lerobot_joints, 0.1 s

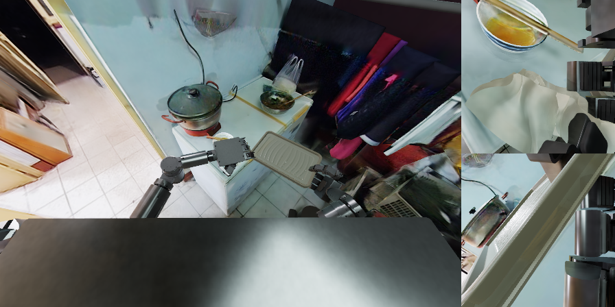R joints -120 87 -127 127 -47 -78 -24, 399 -369 54, 77 63 9, -14 2 99, 0, tips -60 -81 123, -59 -91 114, -31 -88 83, -6 -89 63. L joints -97 -100 -73 81 -76 -54 -67, 413 -33 113, 21 4 -98, 65 -75 11, 0, tips -58 104 98, -59 121 117, -25 114 107, -11 105 32. Torso joints 125. Base. Camera 60 -3 677, 57 0 -82, 0 -100 0
{"right_j1.pos": -119.6, "right_j2.pos": 87.3, "right_j3.pos": -126.8, "right_j4.pos": 127.4, "right_j5.pos": -47.1, "right_j6.pos": -78.3, "right_j7.pos": -24.0, "right_grip.pos": 0, "right_thumb_x.pos": -60.4, "right_thumb_y.pos": -80.6, "right_thumb_z.pos": 122.6, "right_index_x.pos": -58.6, "right_index_y.pos": -90.5, "right_index_z.pos": 114.2, "right_middle_x.pos": -31.5, "right_middle_y.pos": -87.8, "right_middle_z.pos": 82.8, "right_ring_x.pos": -5.6, "right_ring_y.pos": -89.5, "right_ring_z.pos": 62.7, "left_j1.pos": -96.6, "left_j2.pos": -100.4, "left_j3.pos": -73.4, "left_j4.pos": 81.1, "left_j5.pos": -75.9, "left_j6.pos": -54.3, "left_j7.pos": -67.0, "left_grip.pos": 0, "left_thumb_x.pos": -57.6, "left_thumb_y.pos": 104.5, "left_thumb_z.pos": 98.0, "left_index_x.pos": -58.7, "left_index_y.pos": 120.7, "left_index_z.pos": 117.3, "left_middle_x.pos": -25.2, "left_middle_y.pos": 113.8, "left_middle_z.pos": 106.7, "left_ring_x.pos": -11.0, "left_ring_y.pos": 104.7, "left_ring_z.pos": 32.3, "t1.pos": 125.3, "forward.pos": 0.0, "left.pos": 0.0, "turn_left.pos": 0.0}

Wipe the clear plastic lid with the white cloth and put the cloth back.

{"right_j1.pos": -112.5, "right_j2.pos": 87.1, "right_j3.pos": -121.9, "right_j4.pos": 122.3, "right_j5.pos": -41.0, "right_j6.pos": -78.9, "right_j7.pos": -23.4, "right_grip.pos": 0, "right_thumb_x.pos": -60.4, "right_thumb_y.pos": -80.6, "right_thumb_z.pos": 122.6, "right_index_x.pos": -58.6, "right_index_y.pos": -90.6, "right_index_z.pos": 114.2, "right_middle_x.pos": -31.4, "right_middle_y.pos": -87.8, "right_middle_z.pos": 82.9, "right_ring_x.pos": -5.6, "right_ring_y.pos": -89.5, "right_ring_z.pos": 62.9, "left_j1.pos": -96.9, "left_j2.pos": -99.9, "left_j3.pos": -77.7, "left_j4.pos": 76.3, "left_j5.pos": -79.5, "left_j6.pos": -57.6, "left_j7.pos": -60.7, "left_grip.pos": 0, "left_thumb_x.pos": -57.6, "left_thumb_y.pos": 104.8, "left_thumb_z.pos": 97.4, "left_index_x.pos": -59.0, "left_index_y.pos": 121.4, "left_index_z.pos": 117.8, "left_middle_x.pos": -25.2, "left_middle_y.pos": 113.9, "left_middle_z.pos": 106.7, "left_ring_x.pos": -11.1, "left_ring_y.pos": 104.7, "left_ring_z.pos": 32.2, "t1.pos": 125.3, "forward.pos": 0.0, "left.pos": 0.0, "turn_left.pos": 0.0}
